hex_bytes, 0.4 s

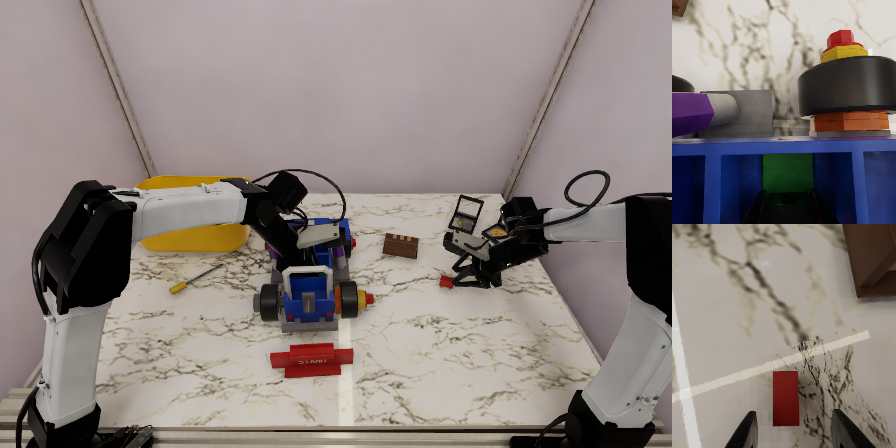R 293 598 519, -61 76 20, 29 -2 96, 42. L -46 559 499, 52 85 4, 5 1 -100, 26. Camera 647, 1 65 76, 100 -1 0

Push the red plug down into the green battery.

7FC7F68937F78027FE8D7800800800800800800FFF
